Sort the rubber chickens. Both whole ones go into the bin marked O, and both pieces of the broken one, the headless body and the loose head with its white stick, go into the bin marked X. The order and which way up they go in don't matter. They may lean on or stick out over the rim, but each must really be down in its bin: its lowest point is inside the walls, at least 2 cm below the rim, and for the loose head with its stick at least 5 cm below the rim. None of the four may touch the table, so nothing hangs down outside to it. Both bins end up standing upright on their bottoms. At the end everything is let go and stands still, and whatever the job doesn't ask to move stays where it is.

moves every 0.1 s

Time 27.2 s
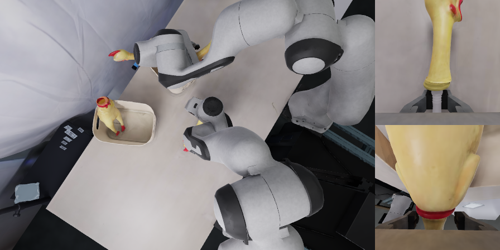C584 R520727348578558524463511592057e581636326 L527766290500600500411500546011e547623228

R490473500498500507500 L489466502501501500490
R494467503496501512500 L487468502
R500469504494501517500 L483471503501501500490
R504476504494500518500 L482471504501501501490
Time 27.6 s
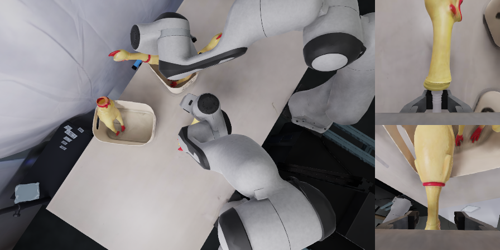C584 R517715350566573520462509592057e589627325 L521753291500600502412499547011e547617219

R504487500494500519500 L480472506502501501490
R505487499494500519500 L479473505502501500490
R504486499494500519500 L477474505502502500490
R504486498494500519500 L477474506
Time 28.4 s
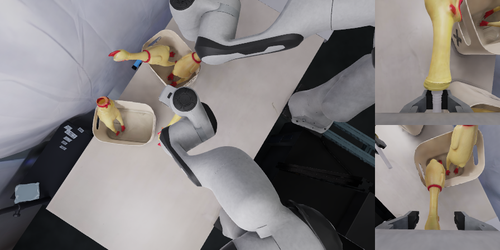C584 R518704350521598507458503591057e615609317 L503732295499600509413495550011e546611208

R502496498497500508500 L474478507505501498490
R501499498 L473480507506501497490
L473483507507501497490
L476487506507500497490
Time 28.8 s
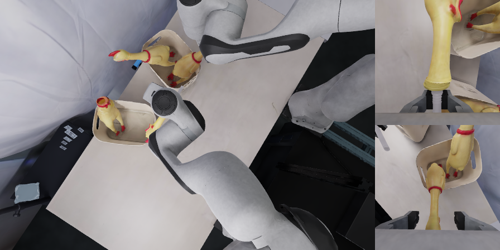C584 R518703350514599505458502591057e618607315 L491723298503598519414493550011e544611206

L483492505506500497490
L485495505506500497490
L487498505506500497490
L487499504505500497490
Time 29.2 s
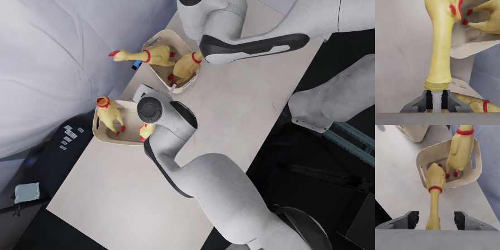C584 R518703350514599504458502591057e618607315 L485720299507596527413492549011e542611206

L490499504504500498490
L492499504503500498490
L495499503
L493501502503500498490
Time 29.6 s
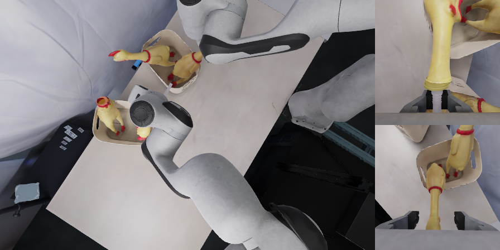C584 R518703350514599504458502591057e618607315 L483720300509595530413493549011e541612206

L492501503504500498490
L492501502504500498490
L494501502
L498500502
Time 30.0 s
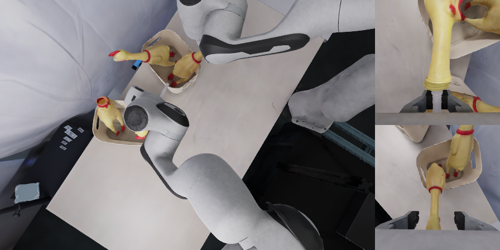C584 R518703350514599504458502591057e618607315 L480719300511593534413492548011e540612206

L499501502
L499502501
L499502501
L499502501
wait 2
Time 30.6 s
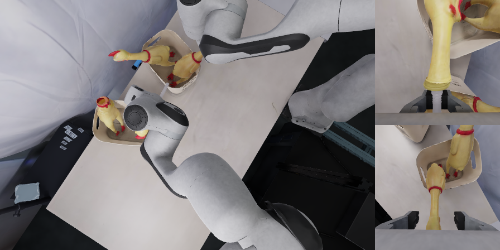C584 R518703350514599504458502591057e618607315 L480720300511593534413492548011e539613207

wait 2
L493505498504499496490
L487509497508498493490
L479515494513497490490
L478516495514496489490
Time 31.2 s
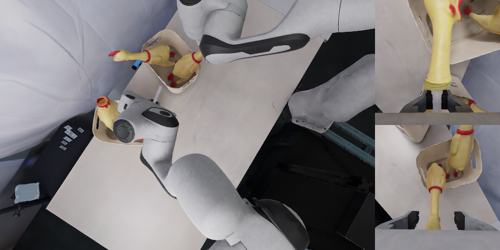C584 R518703349514599504458502591057e618607315 L475723299517588544410495544011e535614208

L479516496515496488490
L479516496515496488490
L478516495515496488490
L477518493514497489490
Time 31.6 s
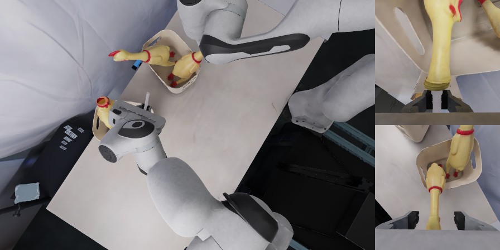C584 R518703349514599504458502591057e618607315 L465731296528571564407503537011e524620209

L481520494510498492490
L487521496506499495490
L496518500
L499515502
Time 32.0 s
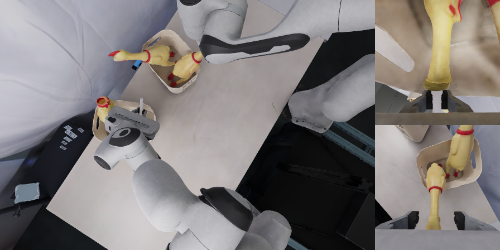C584 R518703349514599504458502591057e618607315 L460740294532564570407507536011e516626210

L499507501500500500531
L500502501500500500531
L500500499500500500528
L500500499500500500507
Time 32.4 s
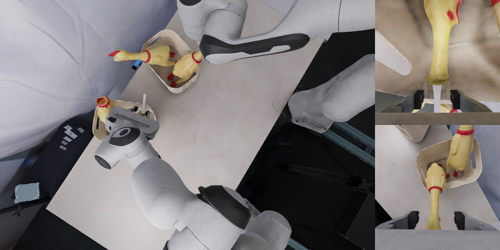C584 R518703349514599504458502591057e618607315 L460741294532564570407507536042e515627211

hold
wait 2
L499494495
L496487491
L494477485
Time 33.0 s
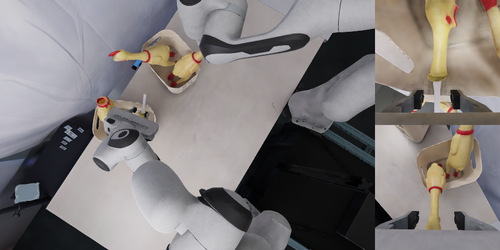C584 R518703349514599504458502591057e618607315 L459739293532564570407506536042e516626210

L494472484
L496470487
L497469490
L499474494
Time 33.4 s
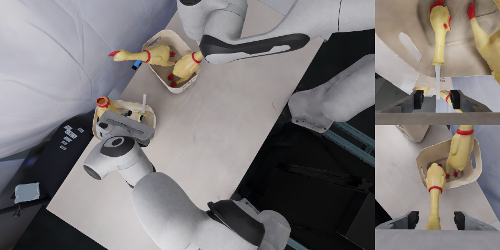C584 R518703349514599504458502591057e618607315 L457725287532564570407506536042e521620204

L500479496
L500490499
L500497499
hold
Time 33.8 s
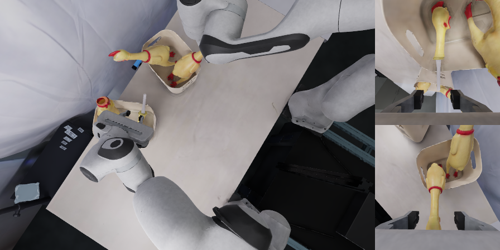C584 R518703349514599504458502591057e618607315 L457721287532564570407507536042e523618202

hold
hold
hold
hold
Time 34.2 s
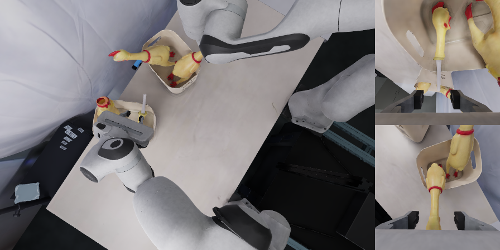C584 R518703349514599504458502591057e618607315 L457721287532564570407507536042e523618202

hold
hold
hold
hold
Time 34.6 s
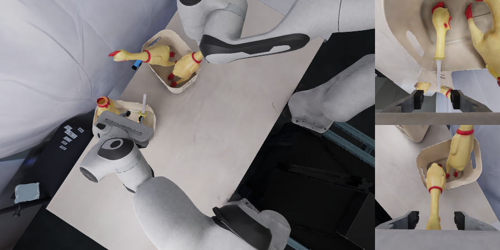C584 R518703349514599504458502591057e618607315 L457721287532564570407507536042e523618202

hold
hold
hold
hold
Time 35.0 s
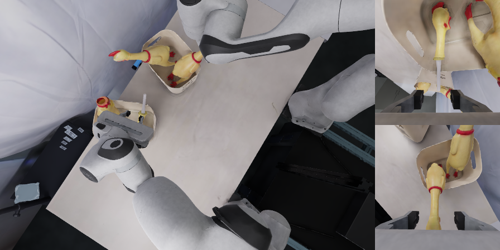C584 R518703349514599504458502591057e618607315 L457721287532564570407507536042e523618202

done
